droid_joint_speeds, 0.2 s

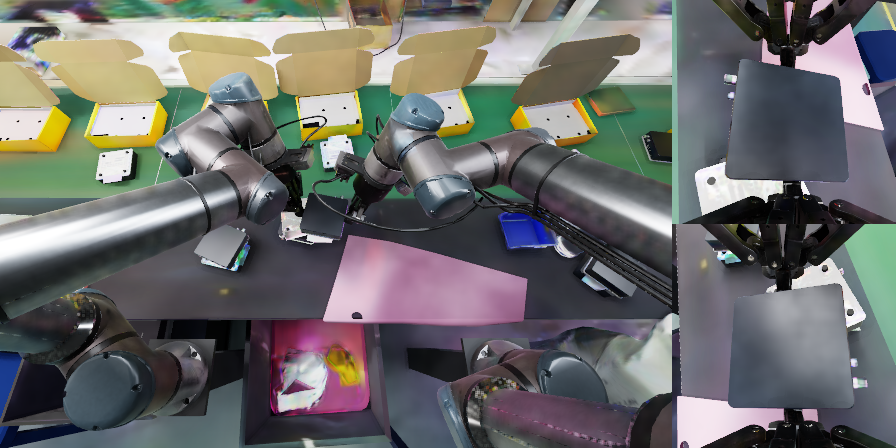R joints 108 -86 118 -118 -68 124, 349 -27 129, -18 33 -93, 94 -22 -26, 0. L joints 49 -83 116 -119 -115 -120, 367 95 129, -31 -27 -91, -94 21 26, 0. Camera 72 5 750, 39 0 -92, 0 -100 0

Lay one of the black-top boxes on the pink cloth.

[-0.07, -0.10, 0.10, 0.04, -0.05, -0.08, 1.00, -0.08, 0.03, 0.03, -0.13, -0.05, -0.12, 1.00]
